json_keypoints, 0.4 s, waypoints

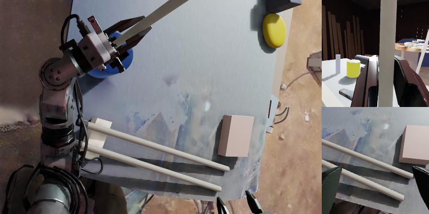R 173 -273 153, 74 35 -58, 40 -91 -4, 82. L 406 122 256, 74 -54 39, -60 -80 4, 15. Camera 182 279 789, 17 -41 -90, 33 -84 44
{"right": {"points": [84.8, -314.9, 221.8, 152.8, -226.2, 154.8, 194.0, -319.2, 150.6]}, "left": {"points": [317.3, 187.4, 208.8, 395.9, 108.3, 256.2, 417.0, 136.1, 254.9]}}

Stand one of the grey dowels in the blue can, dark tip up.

{"right": {"points": [84.8, -314.9, 221.8, 152.8, -226.1, 154.8, 193.9, -319.1, 150.6]}, "left": {"points": [328.2, 193.4, 146.6, 400.2, 110.4, 195.9, 414.2, 124.7, 195.3]}}
